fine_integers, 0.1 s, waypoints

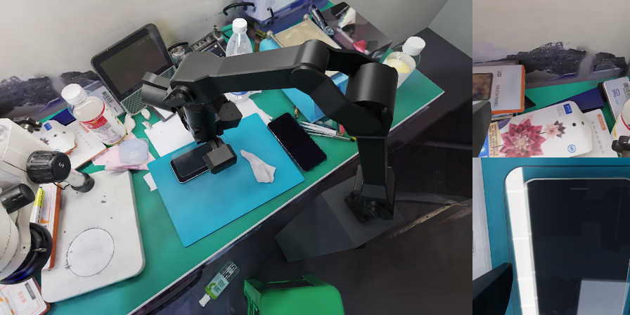R 282 -37 39, 0 1 -100, -100 -7 0, 66. L 356 305 315, 83 0 -56, -1 -100 -2, 86. Camera 1 24 595, 37 -19 -91, -44 -90 0
28181,-3727,3933,-22948,21384,74,6613,35567,30481,31499,-27658,200,-14661,8586

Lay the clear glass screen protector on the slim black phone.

28001,-3515,3617,-22952,21394,64,6089,35550,30469,31537,-27659,202,-14685,8600
